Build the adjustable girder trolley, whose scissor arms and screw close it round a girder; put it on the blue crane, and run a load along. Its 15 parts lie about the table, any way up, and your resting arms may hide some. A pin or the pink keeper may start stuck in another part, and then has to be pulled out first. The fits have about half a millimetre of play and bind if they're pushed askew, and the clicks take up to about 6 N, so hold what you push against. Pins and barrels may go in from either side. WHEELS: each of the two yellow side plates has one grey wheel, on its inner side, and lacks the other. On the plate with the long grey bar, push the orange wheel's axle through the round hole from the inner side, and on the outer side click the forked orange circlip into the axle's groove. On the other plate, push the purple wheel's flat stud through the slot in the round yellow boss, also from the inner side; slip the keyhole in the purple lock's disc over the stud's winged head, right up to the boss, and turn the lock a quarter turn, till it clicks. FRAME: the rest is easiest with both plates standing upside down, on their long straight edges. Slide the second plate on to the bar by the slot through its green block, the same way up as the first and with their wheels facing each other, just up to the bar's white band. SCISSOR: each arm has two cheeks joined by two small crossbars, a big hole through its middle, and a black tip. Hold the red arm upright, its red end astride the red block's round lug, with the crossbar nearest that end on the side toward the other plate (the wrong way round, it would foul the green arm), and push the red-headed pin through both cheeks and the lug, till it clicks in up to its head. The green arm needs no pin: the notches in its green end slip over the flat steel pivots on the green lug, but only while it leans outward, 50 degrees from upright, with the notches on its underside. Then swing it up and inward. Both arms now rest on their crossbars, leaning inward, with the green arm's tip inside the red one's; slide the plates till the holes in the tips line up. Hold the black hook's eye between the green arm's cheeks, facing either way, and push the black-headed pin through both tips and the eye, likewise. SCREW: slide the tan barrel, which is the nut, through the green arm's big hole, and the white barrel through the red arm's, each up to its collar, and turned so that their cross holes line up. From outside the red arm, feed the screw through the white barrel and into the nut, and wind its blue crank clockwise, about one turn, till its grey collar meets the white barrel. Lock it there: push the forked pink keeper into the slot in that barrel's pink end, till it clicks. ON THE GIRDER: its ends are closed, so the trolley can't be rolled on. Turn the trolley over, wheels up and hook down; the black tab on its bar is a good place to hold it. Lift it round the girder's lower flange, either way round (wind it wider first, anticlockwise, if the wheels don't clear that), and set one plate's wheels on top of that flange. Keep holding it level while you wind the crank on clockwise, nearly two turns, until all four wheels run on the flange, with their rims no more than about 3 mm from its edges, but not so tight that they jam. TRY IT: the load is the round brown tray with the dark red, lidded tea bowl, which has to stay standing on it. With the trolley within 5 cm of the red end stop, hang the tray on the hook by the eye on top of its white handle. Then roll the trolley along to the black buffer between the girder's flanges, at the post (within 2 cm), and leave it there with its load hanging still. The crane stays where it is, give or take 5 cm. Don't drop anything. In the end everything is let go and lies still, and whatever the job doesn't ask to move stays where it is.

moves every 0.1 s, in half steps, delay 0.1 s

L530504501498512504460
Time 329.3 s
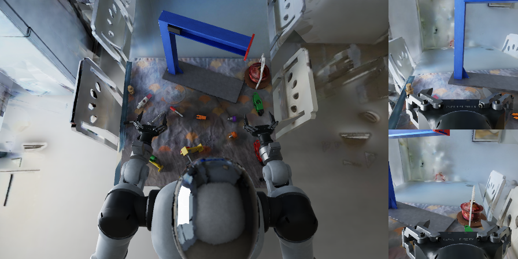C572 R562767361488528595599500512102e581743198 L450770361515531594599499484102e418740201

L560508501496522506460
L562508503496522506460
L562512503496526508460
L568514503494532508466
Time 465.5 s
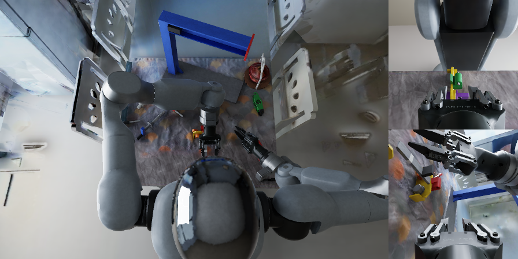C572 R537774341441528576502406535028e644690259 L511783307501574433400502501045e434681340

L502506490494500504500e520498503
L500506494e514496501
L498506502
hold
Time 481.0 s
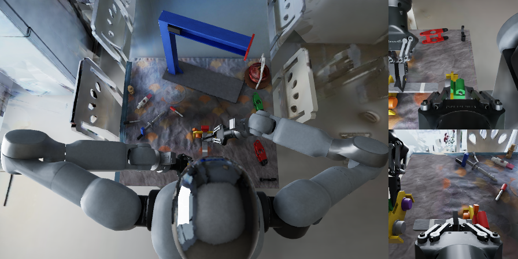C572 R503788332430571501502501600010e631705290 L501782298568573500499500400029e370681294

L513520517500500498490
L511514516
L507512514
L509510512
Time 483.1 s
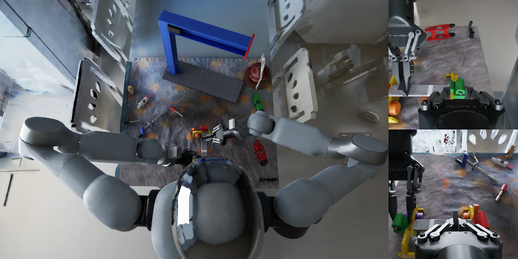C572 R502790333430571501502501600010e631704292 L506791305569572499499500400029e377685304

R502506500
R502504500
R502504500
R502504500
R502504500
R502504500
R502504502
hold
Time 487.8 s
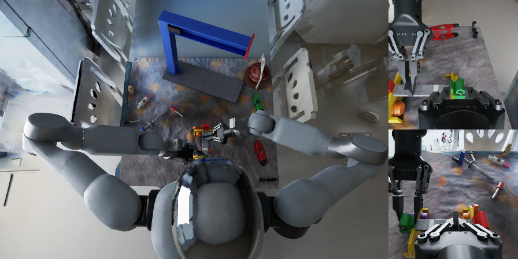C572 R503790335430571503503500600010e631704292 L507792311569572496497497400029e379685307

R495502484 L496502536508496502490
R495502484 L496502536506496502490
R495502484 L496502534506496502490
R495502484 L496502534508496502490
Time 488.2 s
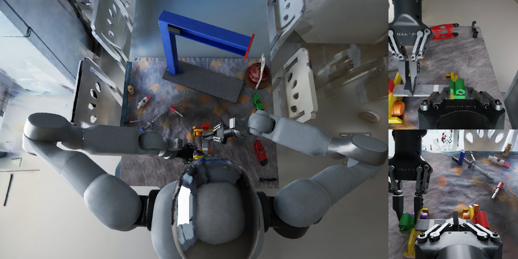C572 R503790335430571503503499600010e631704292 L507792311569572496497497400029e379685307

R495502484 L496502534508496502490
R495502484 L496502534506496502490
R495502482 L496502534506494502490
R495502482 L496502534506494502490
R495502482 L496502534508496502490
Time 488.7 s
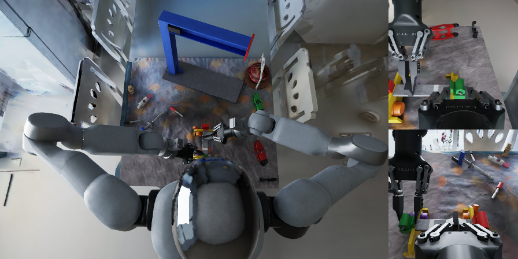C572 R503790335430571503503499600010e631704292 L507792311569572496496497400029e379685307

R495502482 L496502534508496502490
R495502482 L496502534506496502490
R495502482 L498502540508496502490
R495502482 L498502544508496500490
R495502482 L498502548510496500490
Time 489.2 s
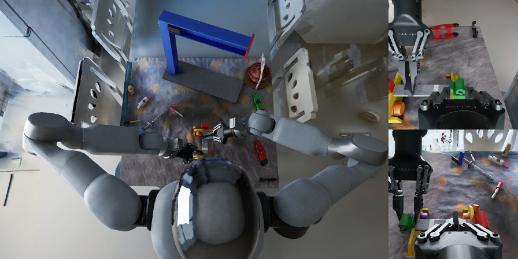C572 R503790335430571503504499600010e631704292 L507792311569572495496497400029e379685308

R493502482 L498504554510496500490
R493502480 L498504552510496502490
R493502478494496502491 L496504550510494502490
R491502478494496502491 L496502548510494502490
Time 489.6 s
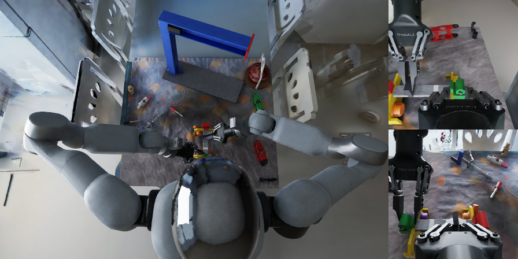C572 R504790336430571503504499600010e631704292 L507792312570571495495498400029e379685308

R491502476 L494502548510494502490
R493500488 L495502526506496502490
R496500494 L497502512
R498500494 L498502510
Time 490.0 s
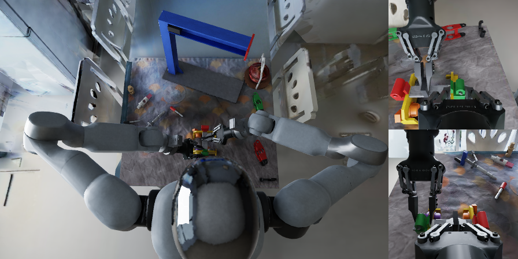C572 R503791334430571501502501600010e630705292 L507792317570572499497502400029e379685308

R498500494 L498502508
R498500496 L498502508
R498500496 L498502508
R498500496 L498502508
R498500496 L498502508
R498500496 L498502508
R498500496 L498502508
R498500496 L498502508
R498500496 L498502506
R498500496 L498502506
R498500496 L498502504
R498500496 L498502500498500500490
R498500496 L498502498
R498500496 L498502496
R498500496 L498502496
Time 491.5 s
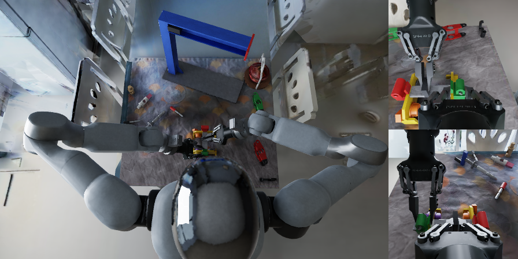C572 R503791333430571501502501600010e630705292 L507792317570571499498502400029e379685308

R498500496 L498502496
L498502496
L498502496
L498502496
L498502496
L500502496
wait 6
R500500500500500500517 L500502496498500500518
R500500500500500500517 L500502496498500500518
R502500502502500500514 L500502498498500500515
R504498510 L502498500500500500505
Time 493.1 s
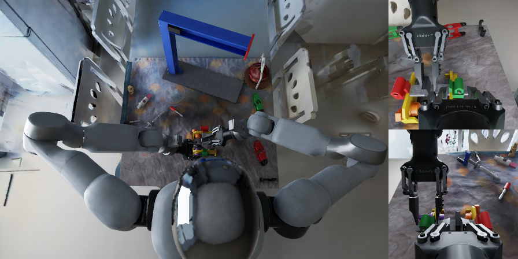C572 R502791332429571499501502600023e630705292 L506793317570572499498501400042e379685308

R504498510
R504498510 L504496498
R504498510 L504496498
R532470509 L474468499
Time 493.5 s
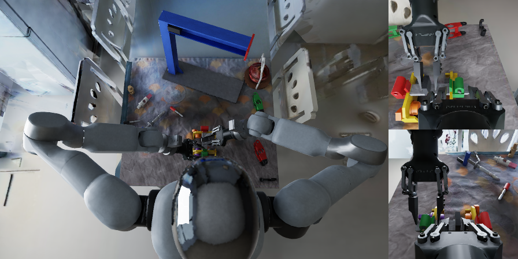C572 R502791332429571500501502600025e631704291 L506793317569572500498501400045e378684307

R558444505 L446440502
R542456508 L464456506
R510484506 L494484500
R498496498 L500498496
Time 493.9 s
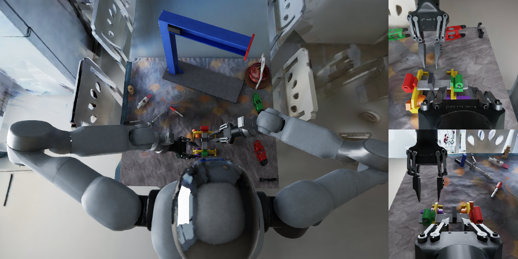C572 R510784333430571501502501600025e635699286 L499785317570572500498501400045e373680299

hold
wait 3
R490512500 L514508503
R482522501498500498500 L524514505498500500500
R482526497 L522514505
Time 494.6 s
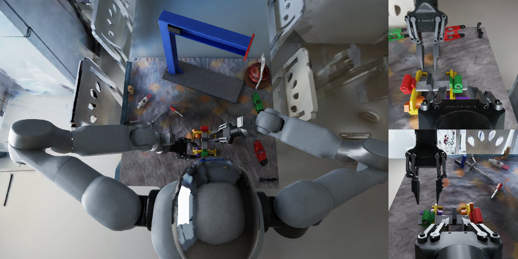C572 R508785333429571501502501600025e634700287 L501786317570572499498501400045e374680301

R484522499 L514514507
R488520499 L512516503
R490518498 L512514503
R492518500 L512510503
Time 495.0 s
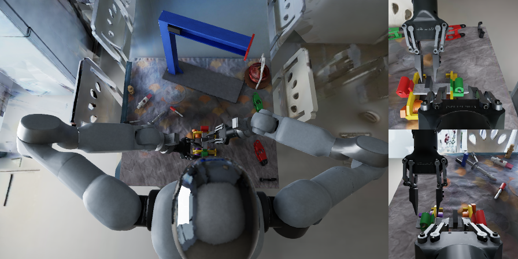C572 R505788333430571500502502600025e632703290 L504789317569572498498500400045e377682305

R492516500 L512510503
R494514498 L510508502
R496512498 L508506502
R496512498 L508506504
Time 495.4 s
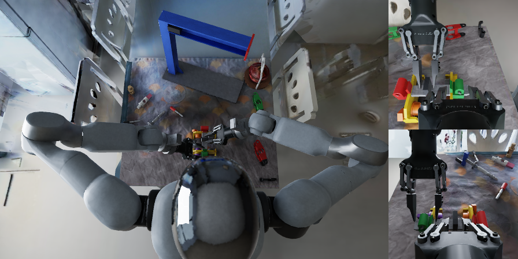C572 R503790333430571500502502600025e631704292 L506791317569572498498500400045e379684308

R496510500500500500474 L506504504500498500460
R500508500500498500474 L502502504500498500460
R502506500500500500485 L502500502500500500468
R502506500500500498491 L502500500500500500473
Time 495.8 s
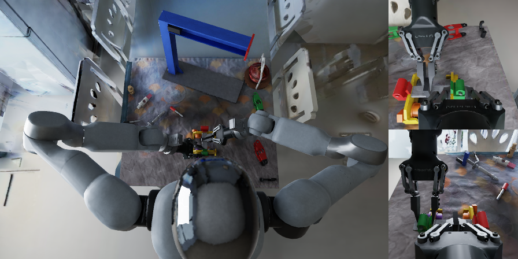C572 R503791333429571500501502600010e630705292 L506792317569572499498500400029e380684308

R502506500500500498491 L502500502500500500473
R502506498500500498491 L502500502500500500473
R502504498
R502504500
R502506500
R502506498
R502506498
R502506498
R502504498
R502504498
R502504500
R502504500
R502504498
R502506498
R502504500
R502504498 L500500496
R502504498 L500500492500498500490
R502502500 L500500490
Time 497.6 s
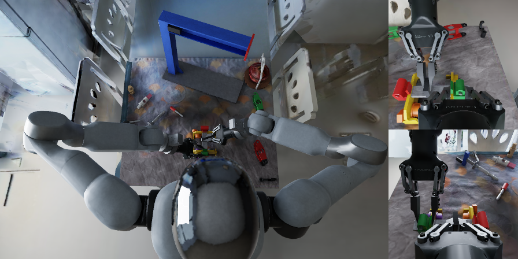C572 R503791333430571500501501600010e630705292 L507792317569572499499500400029e380684308

L499500486
L499500488
L500500492
L500500494
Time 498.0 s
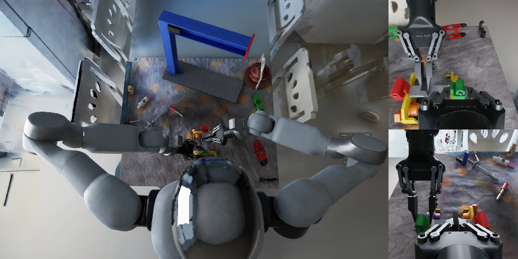C572 R503791333430571500501501600010e630705292 L507792316569572500499500400029e379685308

L500500496
hold
hold
L500500496
L500500496
L500500496
L500500496
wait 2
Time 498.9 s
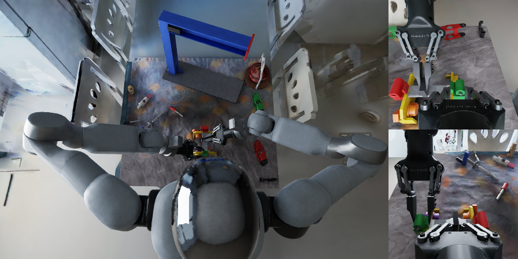C572 R503790333430571500501501600010e630705292 L507792316569572500499500400029e379685308

hold
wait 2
R500500498500500500517 L500500500500498500518
R500500498500500500517 L500500500500498500518
R498498500500500502514 L500500500500500500515
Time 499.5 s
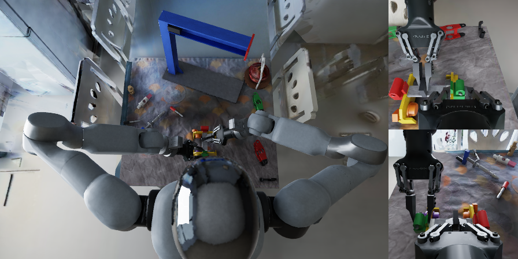C572 R503791332430572499501502600016e630705292 L507791315569572500499500400035e379685308

R496494504 L498502502500500500505
R496494502
R494492502 L496502502
R494492502 L496502504
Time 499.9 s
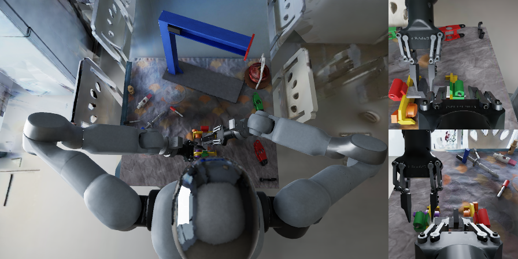C572 R504792332431572499501502600025e631704292 L507791315570572500499500400045e378684306

R522464501 L470474503
R550434502 L442446505
R537446510 L462460506
R504474508 L492486502
R490488498
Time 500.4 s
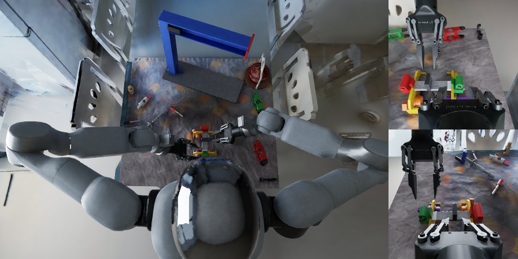C572 R511785333431572500502503600025e635699287 L500785315570572500500500400045e372680298

R492488500
R492490500
R492490502
R492490502
R492490500
R492490502
R492490502
R492490500
R494490502
R494490502
R522486493504512504524
R549482484504524506524
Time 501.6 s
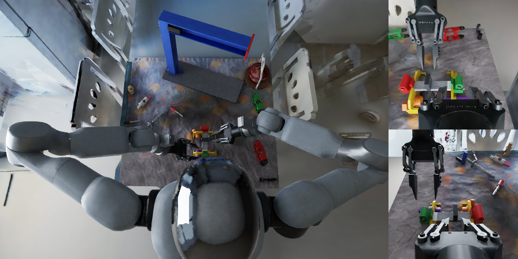C572 R512785333431572501504502600029e636698285 L500784315570572500499500400045e372680298

R543486478502520506516
R537488480504522508505
R543488478506530510500
R553494472504532508500
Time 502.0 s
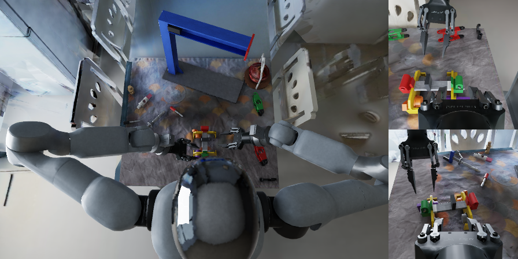C572 R522784330430569517522499598049e642693270 L500784315570572500499500400045e372680298

R549492472502532508500
R547494478504534508500
R545496478504534510500
R543498474502532510500
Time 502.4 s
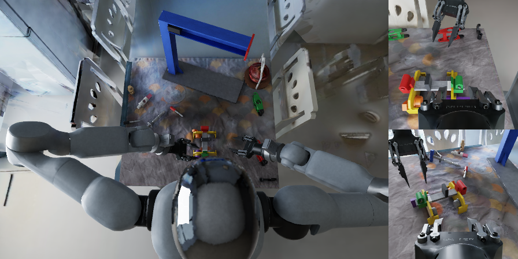C572 R534784327434565537546497589049e645684254 L500784315570572500499500400045e372680298

R547500476504532508500
R545498478504534508500
R545500478502534508500
R545502478504534508500
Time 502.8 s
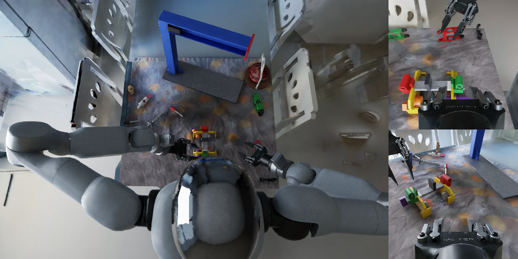C572 R545785323442561554567497574049e645677246 L500784315570572500499500400045e372680298

R547504480504534508500
R547506478502532510500
R549506480504532508500
R555512479504534506500
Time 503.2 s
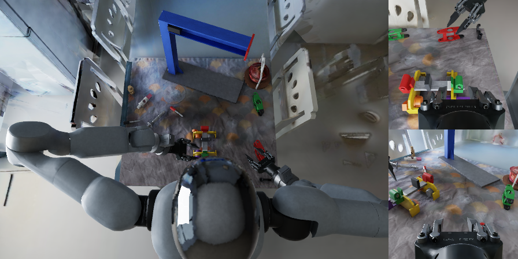C572 R556786319455556569583498555049e645675245 L500784315570572500499500400045e372680298

R545512480504530508500
R529508487502520506500
R524508491502514504500
R524504495502512504500
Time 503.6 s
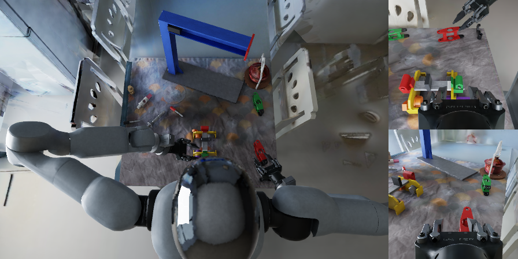C572 R566789316467554578592500539049e645677246 L500784315570572500499500400045e372680298

R522506493502510504500
R518502497502510504500
R512502497502506504500
R510498500502506504500
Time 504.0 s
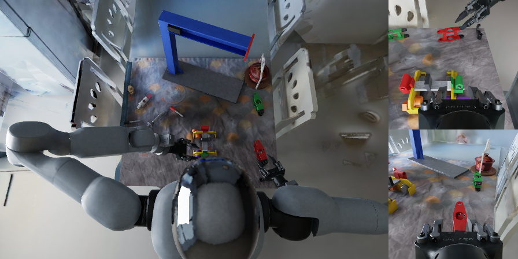C572 R570790314472553580595501533049e645678247 L500784315570572500499500400045e372680298

R512500501502506502500
R510498502502506502500
R510498502502506504500
R504498502502504504500
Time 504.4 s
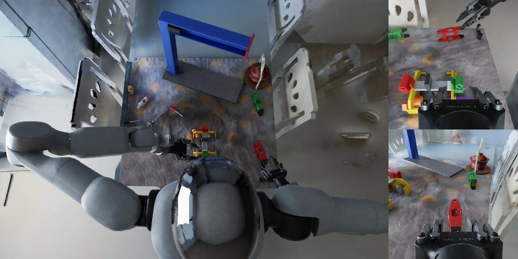C572 R573791313475552581596501529049e645679247 L500784315570572500499500400045e372680298

R500496504
R498494506
R498494506
R498492506
R496492506
R496492506
R498492506
R496492506
R496492506
R496492506
R496492506
R496492506
R498494504
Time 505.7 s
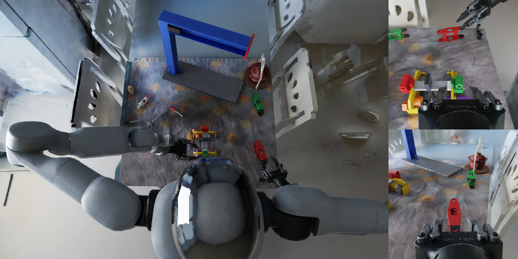C572 R573791313475552582596502528049e645679248 L500784315570572500499500400045e372680298

R500496504
hold
hold
R495510520
R488522541
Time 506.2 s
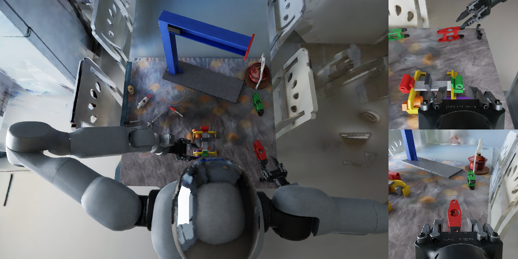C572 R573791314475552582596502528049e645680248 L500784315570572500499500400045e372680298

R484522547
R488520543
R495512526
R497504514
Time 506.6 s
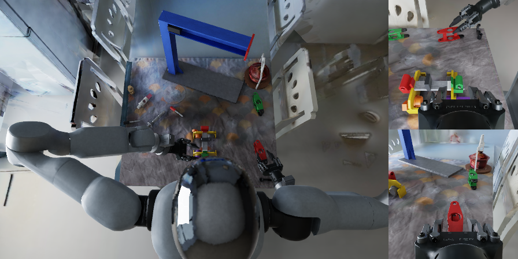C572 R571796321475551582596503528049e645685252 L500784315570572500499500400045e372680298

R500506508
R500504508502500498460
R500502506502500498460
R500500502500500500462
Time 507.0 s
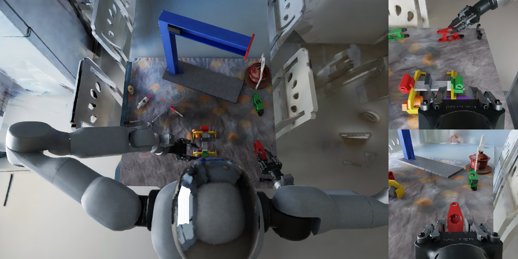C572 R570796323475551582596502528036e645687253 L500784315570572500499500400045e372680298

R500500502500500500467
R502500502500500500467
R502500500500500500467
R502470502
R502440502
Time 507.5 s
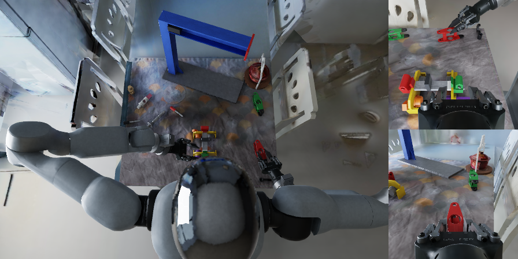C572 R570796323475551582596502528034e644687253 L500784315570572500499500400045e372680298

R500452504
R498482504
hold
hold
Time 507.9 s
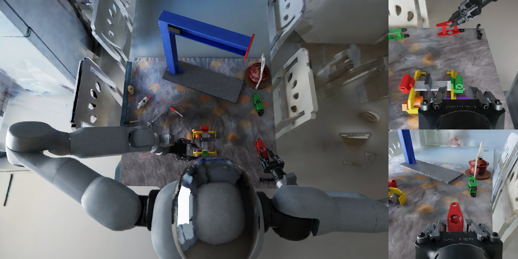C572 R570789323475551582596502528034e645679248 L500784315570572500499500400045e372680298

hold
R496460504508488490490
R492422504513478481490
R496416508517476479490
R494430510517476479490
R498444510517476479490
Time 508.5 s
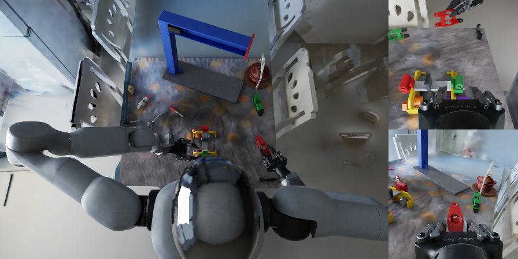C572 R568776323468547582590487542034e644669241 L500784315570572500499500400045e372680298

R496448510519476479490
R498456510519478479490
R496460510519478479490
R499464512519478477490
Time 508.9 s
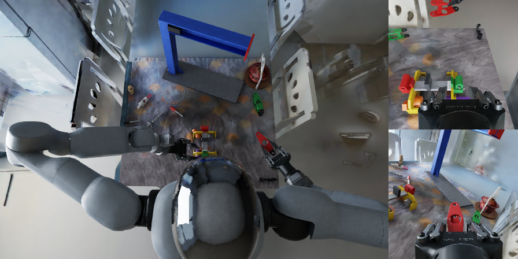C572 R567766325460541582577467554034e642661235 L500784315570572500499500400045e372680298

R499468512519478477490
R497470512521476479490e494482496
R501472512521478479490e496484498
R502478510519478479490
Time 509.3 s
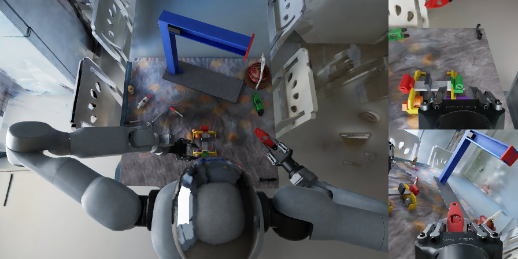C572 R565759327452536580560447560034e640658232 L500784315570572500499500400045e372680298

R500480510521478477490
R501480512523480477490
R501482514523480479490
R501482514521480479490
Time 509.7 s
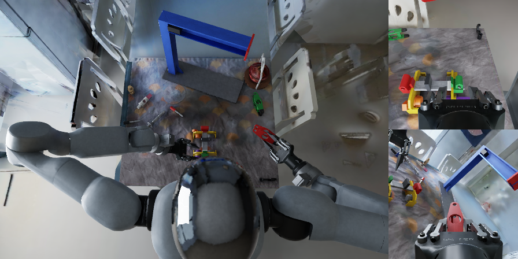C572 R564755328444532576540430559034e640656231 L500784315570572500499500400045e372680298

R503484514523480479490
R501484512523478479490
R501488514523480481490
R499486514523480481490
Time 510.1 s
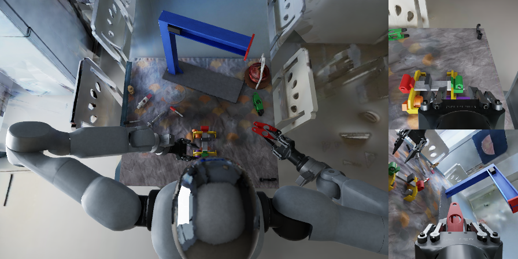C572 R563752330437529572519416551034e640657230 L500784315570572500499500400045e372680298

R499490514523480481490
R501488514525480481490
R499490514525480481490
R499492516525480479490
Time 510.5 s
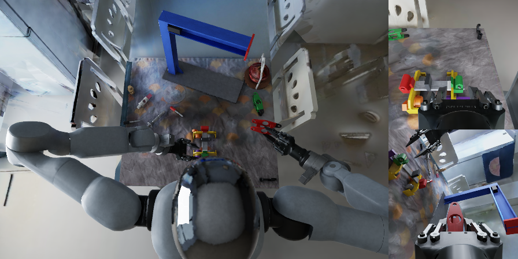C572 R562749332430526566500407537034e640659230 L500784315570572500499500400045e372680298

R499492516525480481490
R501492516525480481490
R501494514525480481490
R499494516525480481490
